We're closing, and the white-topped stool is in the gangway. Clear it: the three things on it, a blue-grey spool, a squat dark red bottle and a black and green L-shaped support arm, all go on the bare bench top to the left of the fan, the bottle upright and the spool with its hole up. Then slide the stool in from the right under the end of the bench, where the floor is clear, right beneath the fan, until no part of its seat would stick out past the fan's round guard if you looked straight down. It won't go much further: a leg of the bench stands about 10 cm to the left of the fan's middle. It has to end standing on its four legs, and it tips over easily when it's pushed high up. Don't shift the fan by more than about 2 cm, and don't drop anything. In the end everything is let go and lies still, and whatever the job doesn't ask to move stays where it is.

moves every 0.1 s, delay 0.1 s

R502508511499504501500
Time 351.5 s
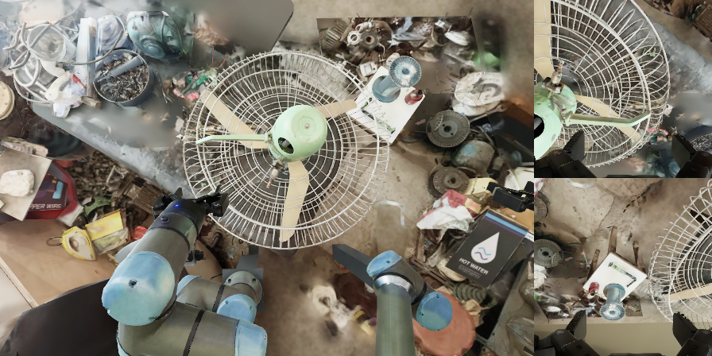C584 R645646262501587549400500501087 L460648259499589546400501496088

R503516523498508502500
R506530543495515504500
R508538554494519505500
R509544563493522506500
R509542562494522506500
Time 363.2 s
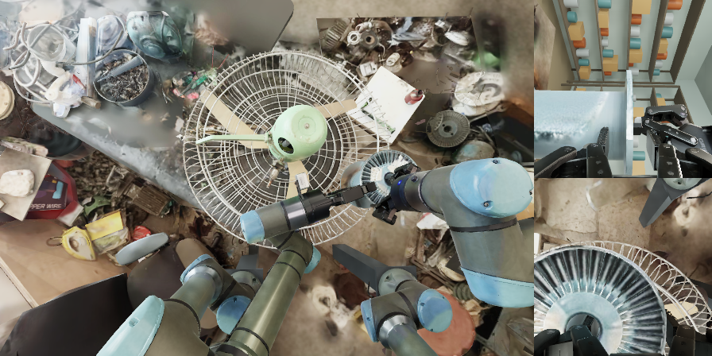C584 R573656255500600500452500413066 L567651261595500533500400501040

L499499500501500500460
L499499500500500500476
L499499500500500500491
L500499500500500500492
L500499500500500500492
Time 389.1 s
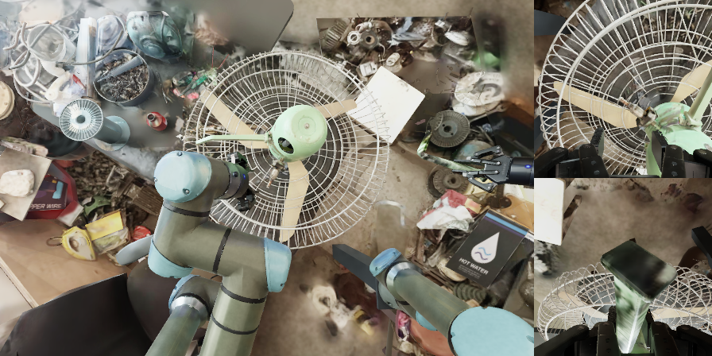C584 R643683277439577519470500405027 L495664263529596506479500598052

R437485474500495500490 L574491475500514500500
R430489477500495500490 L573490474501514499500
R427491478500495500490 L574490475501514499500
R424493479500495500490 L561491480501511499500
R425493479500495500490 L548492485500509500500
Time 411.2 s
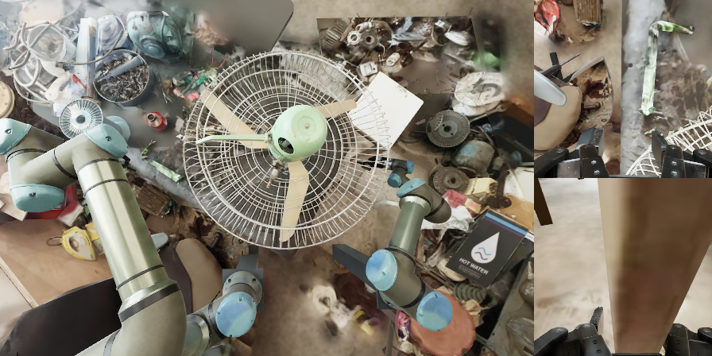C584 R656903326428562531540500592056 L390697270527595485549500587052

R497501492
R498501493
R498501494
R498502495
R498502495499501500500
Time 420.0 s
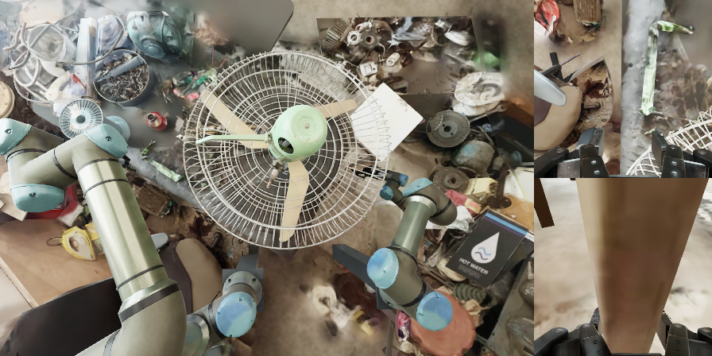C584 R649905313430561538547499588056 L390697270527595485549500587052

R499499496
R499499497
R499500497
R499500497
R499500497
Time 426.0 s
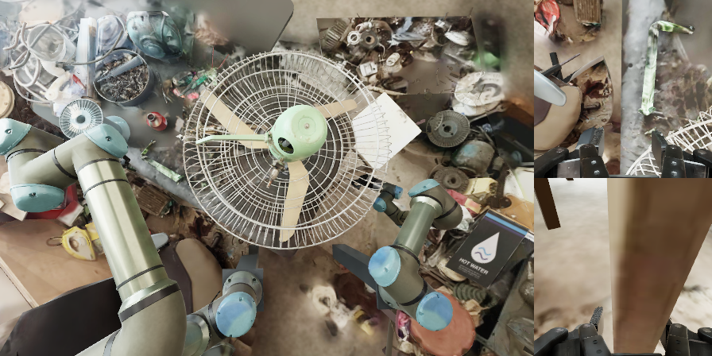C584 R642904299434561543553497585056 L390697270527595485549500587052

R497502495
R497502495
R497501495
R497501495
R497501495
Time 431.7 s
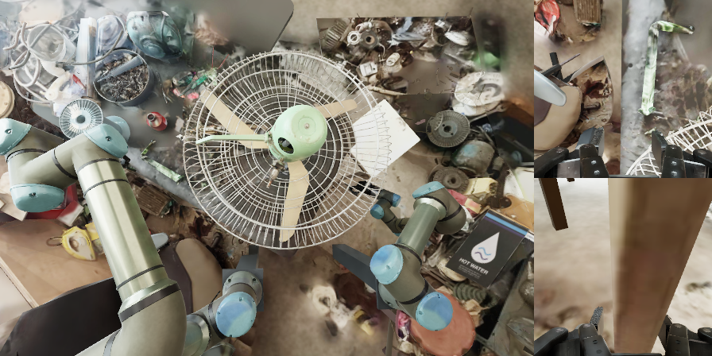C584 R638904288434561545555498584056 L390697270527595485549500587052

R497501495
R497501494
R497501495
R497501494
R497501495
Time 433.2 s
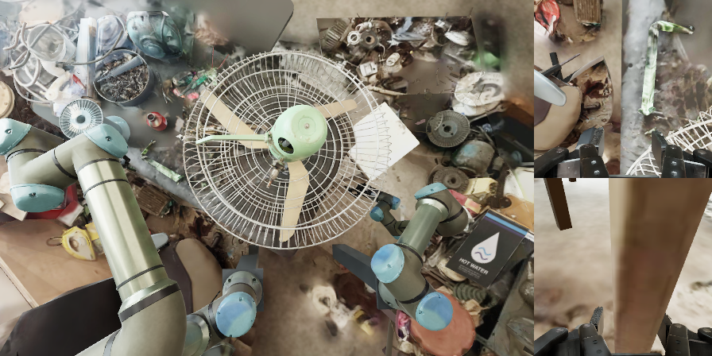C584 R637903284434561545555498584056 L390697270527595485549500587052

R497501495
R497501495
R496501494
R496501494
R497501494
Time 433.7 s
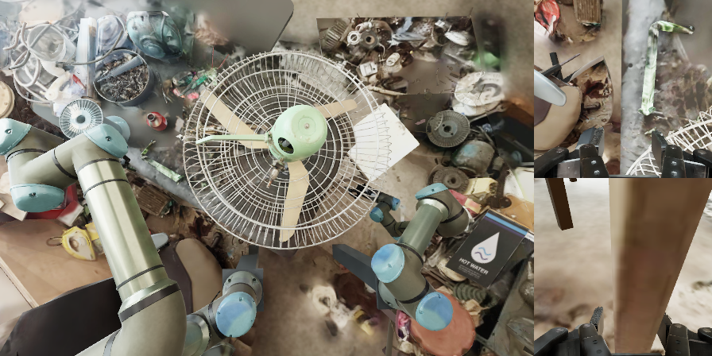C584 R637903283434561545555498584056 L390697270527595485549500587052

R497501494
R497501494
R496501495
R496501495
R496501495
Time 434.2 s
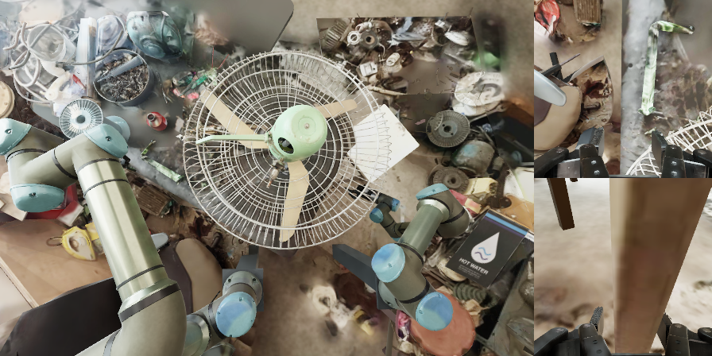C584 R637903282434561545555498584056 L390697270527595485549500587052

R496502494
R497502494
R497502494
R496501493
R496501493
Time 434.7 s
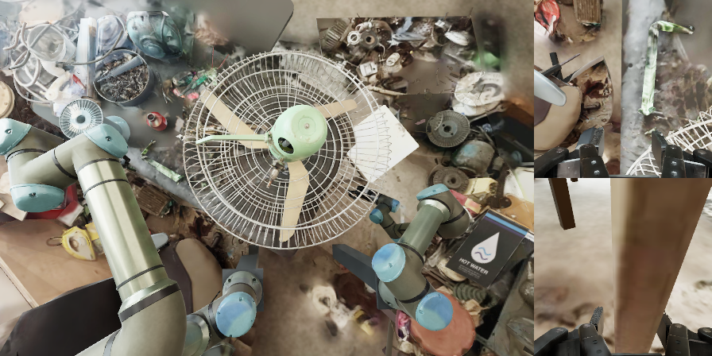C584 R636903281434561545555498584056 L390697270527595485549500587052

R496501494
R497501495
R497501496
R497501495
R497502495
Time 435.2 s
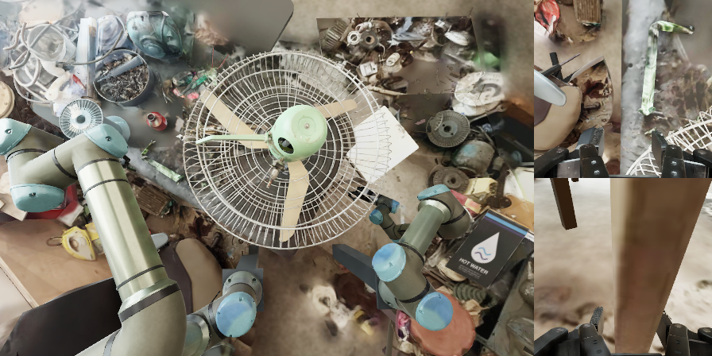C584 R636903279434561545555498584056 L390697270527595485549500587052

R497502495
R496502495
R496501494499501500500
R496501494
R496501495
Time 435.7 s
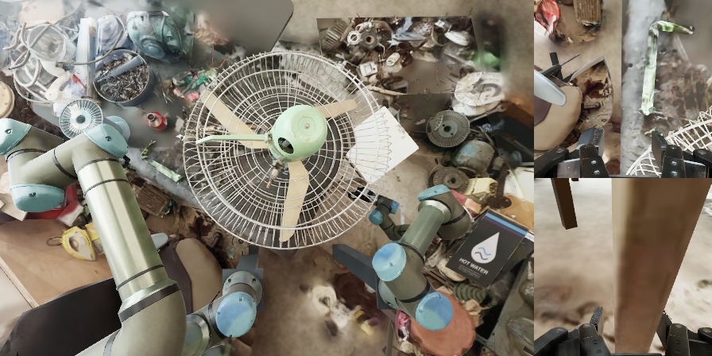C584 R636903278435561545555497583056 L390697270527595485549500587052

R497502496
R497502496
R497502495
R496501495
R496501495
R496501496
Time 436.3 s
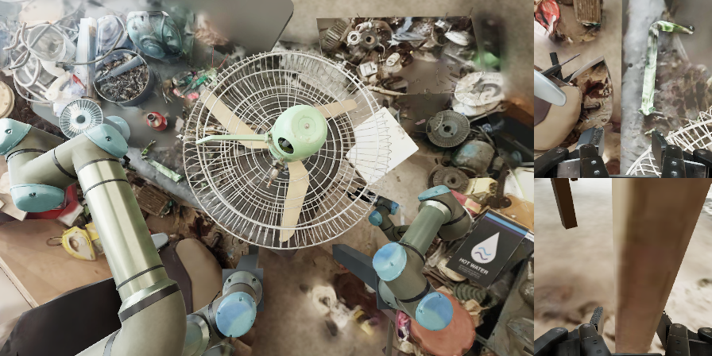C584 R636903278435561545556498583056 L390697270527595485549500587052

R497501497
R497501497
R497501497
R498501498
R498501498
R497501497
R497501497
R498501498
R498501498
R498501498
R498501498
R497501497
R497501496
R497501495
R497501494
R496501494
R496502494
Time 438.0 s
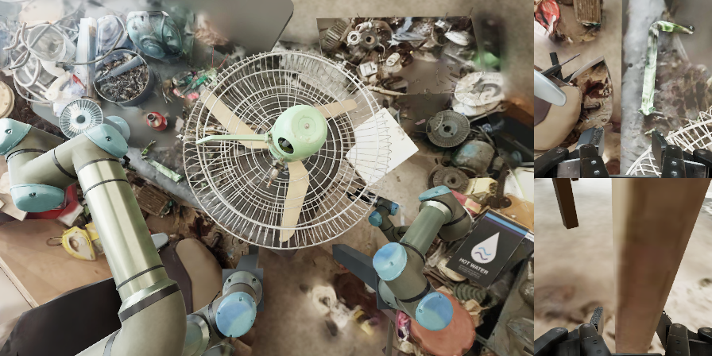C584 R635903276435561545556498583056 L390697270527595485549500587052

R496502494
R496502494
R496501493
R496501494
R496501493499501501500
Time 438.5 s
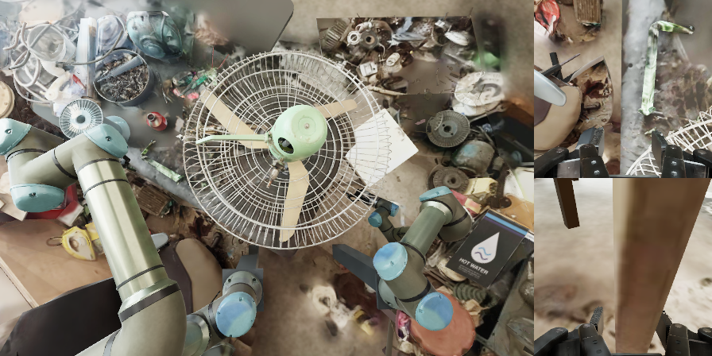C584 R635903275435561545556498583056 L390697270527595485549500587052

R497501495
R496502494
R496502495
R496502494
R496501493
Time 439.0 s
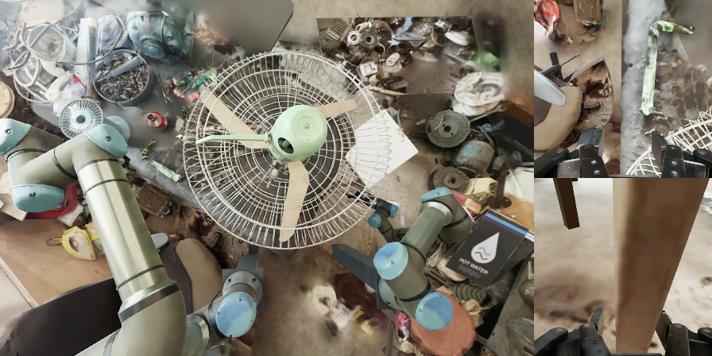C584 R635903274435561546557498582056 L390697270527595485549500587052

R496501493
R496501493
R496502495
R496502494
R496502494
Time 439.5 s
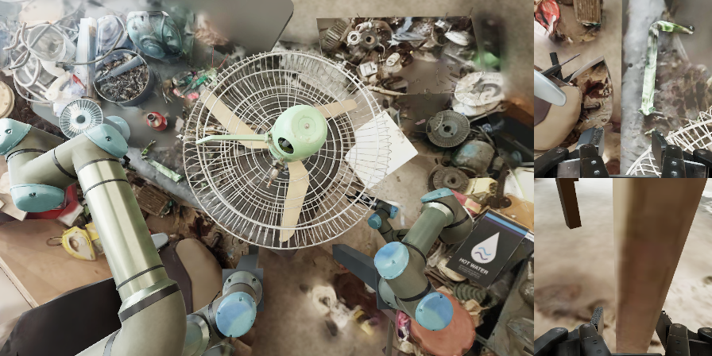C584 R634903272435561546557498582056 L390697270527595485549500587052

R496501493499501500500
R495501494
R495501494
R496501495
R496501494
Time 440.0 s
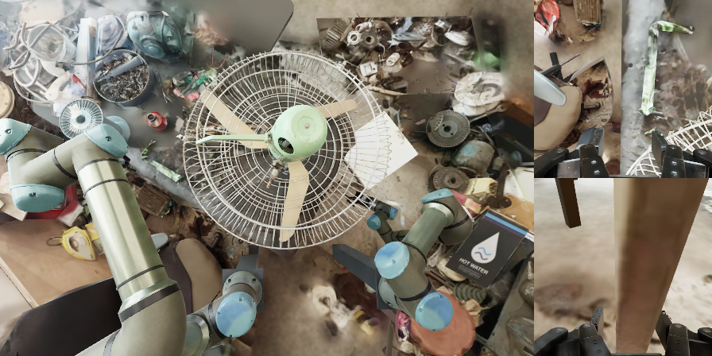C584 R634903271436561547557498582056 L390697270527595485549500587052

R496502494
R496502494
R496502494
R496501493
R495501493
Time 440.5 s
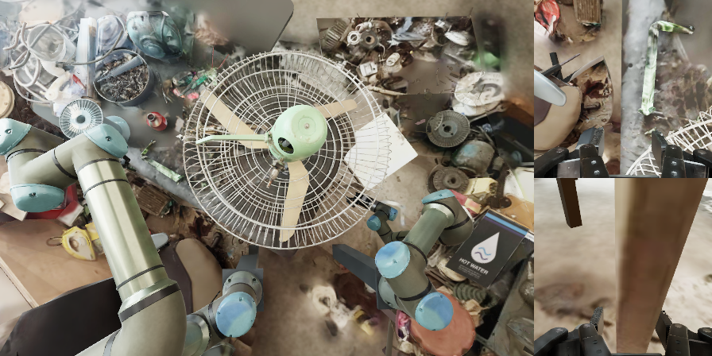C584 R634904270436561547557497582056 L390697270527595485549500587052

R495501494
R496501495500501501500
R496501494
R496501495
R496501496
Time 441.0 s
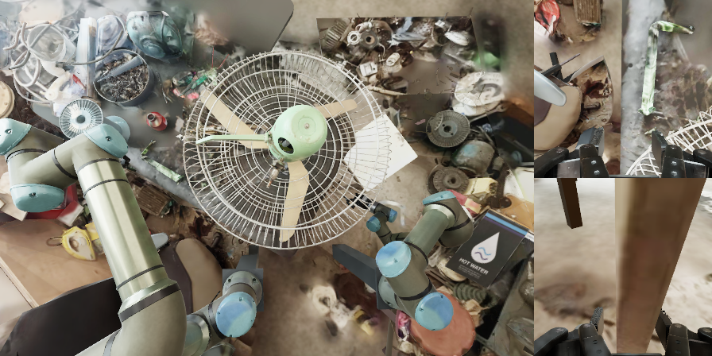C584 R633904268436561547558498581056 L390697270527595485549500587052

R496501496
R496501495
R496501495
R497501495
R497501496
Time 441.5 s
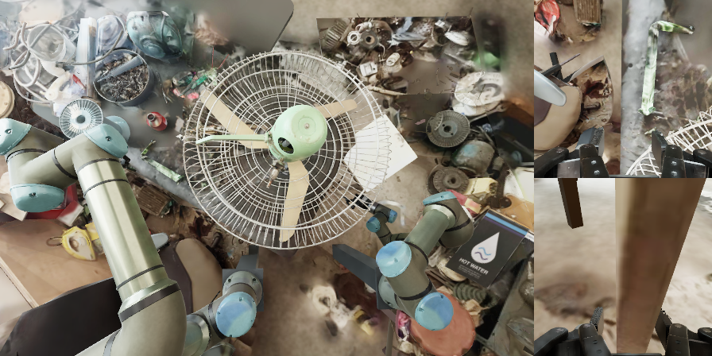C584 R633904268436561547558497581056 L390697270527595485549500587052

R496501495
R496501495
R496501495
R497501497499500501516
R498501499499500501516
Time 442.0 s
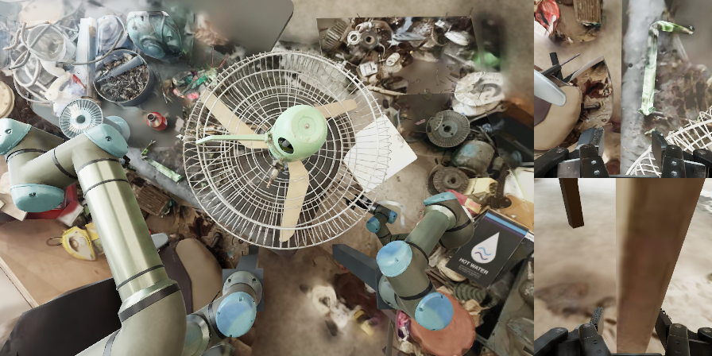C584 R633904267436561547558497581056 L390697270527595485549500587052

R498501499499500501516
hold
hold
hold
R506499495500502500500
R511497490
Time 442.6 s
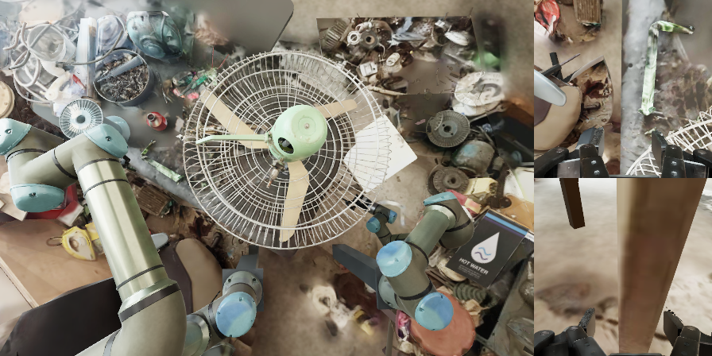C584 R633904266436561547558499581072 L390697270527595485549500587052

R522494482500505501513
R530492479500506501513
R538490489501512501515
R540491502501514501500
R542491519502518501500
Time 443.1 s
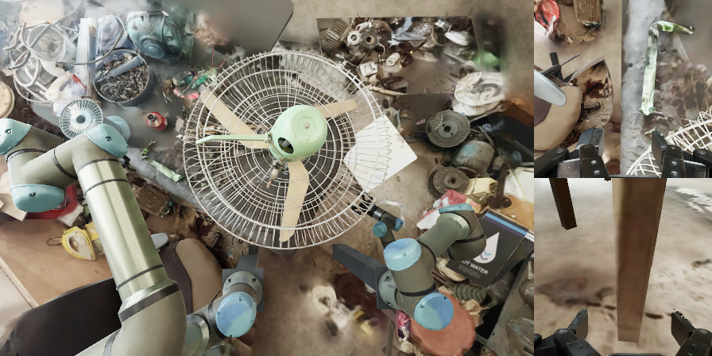C584 R644901260441560554567499574086 L390697270527595485549500587052

R543491526502519501500
R544491530502521500500
R543491529502520501500
R543492529502520501500
R543491529502520501500
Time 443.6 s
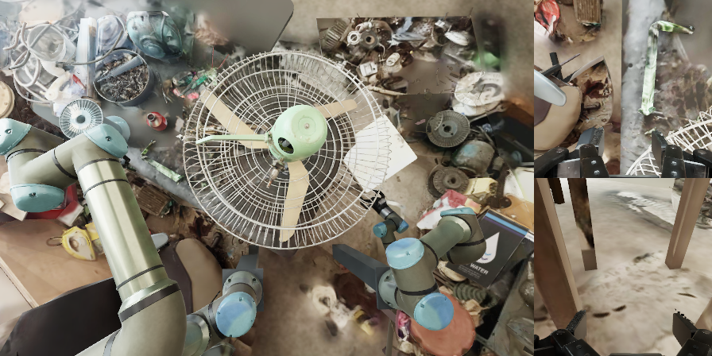C584 R664897272459557571586498550087 L390697270527595485549500587052

R541492529502521501500
R542491529502521502500
R541492529503520502500
R542491529502520501500
R534494524502516501500
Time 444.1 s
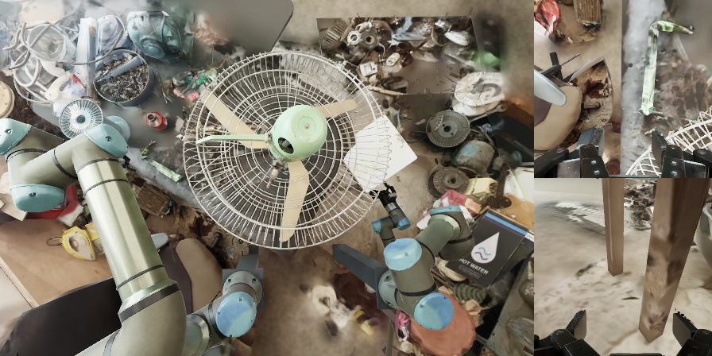C584 R683893286484554583598499520087 L390697270527595485549500587052

R526495518501513501500
R513498509501506501500
R505499503
hold
hold
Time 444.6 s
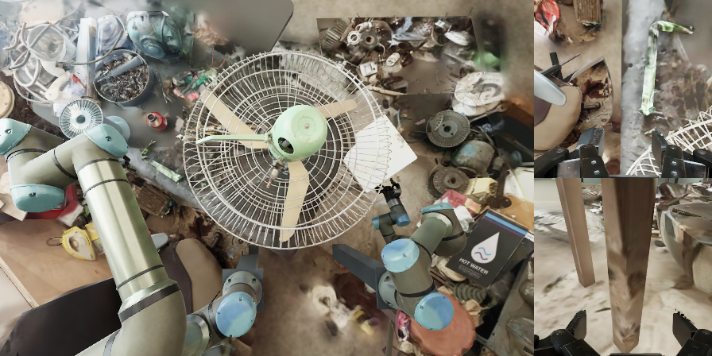C584 R692891292495552585600500506087 L390697270527595485549500587052

hold
R500507505
R499513511
R498525522500501500500
R498532527
R498534531499501500500
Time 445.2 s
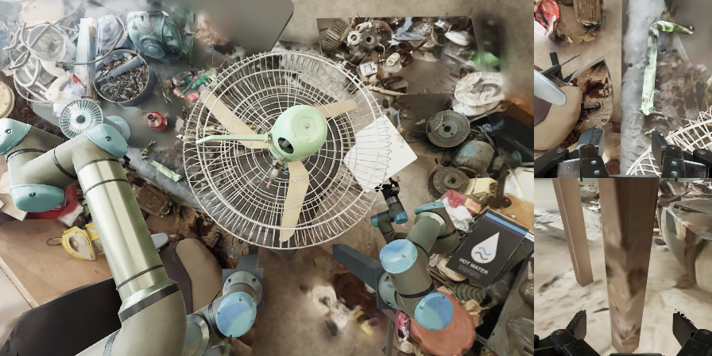C584 R692897297495552585600500505087 L390697270527595485549500587052

R498530529
R497519528
R498510527
R498503521
R499501516
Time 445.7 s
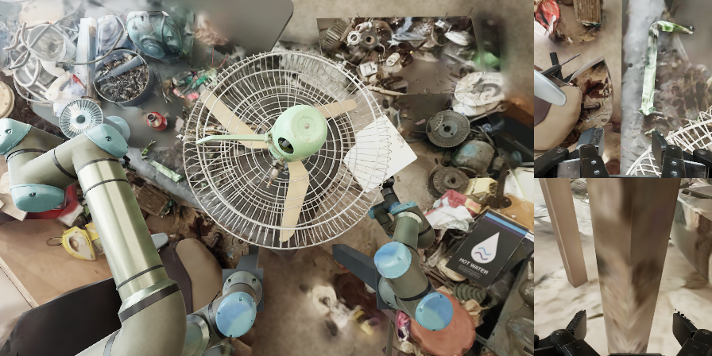C584 R691907310496553585600500505087 L390697270527595485549500587052

R499500508500501500484
R500498504500501500484
R500498500500500500460
R500497500500500500460
R502496502500500499460
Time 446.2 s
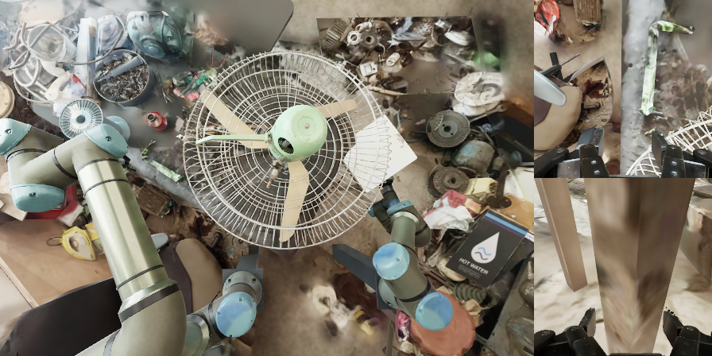C584 R690907312496553585600500504064 L390697270527595485549500587052

R500497502500500500460
R501497502501500499460
R501497502501499499460
R501497502
R500497502
